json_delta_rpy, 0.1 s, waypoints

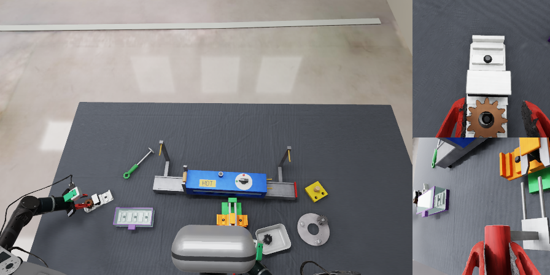R 178 -83 146, 64 55 -54, -2 -69 -73, 18. L 397 557 83, 31 -57 -77, -88 -47 -1, 37. Camera 62 -3 1261, 48 2 -88, -1 -100 -2

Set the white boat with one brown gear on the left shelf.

{"right": {"position": {"x": 0.1, "y": -0.3, "z": 0.0}, "rotation": {"roll": -0.2, "pitch": -0.2, "yaw": -0.5}, "grip": 0.00}, "left": {"position": {"x": 2.0, "y": -2.4, "z": -3.5}, "rotation": {"roll": 0.1, "pitch": -0.3, "yaw": 0.0}, "grip": 0.71}}
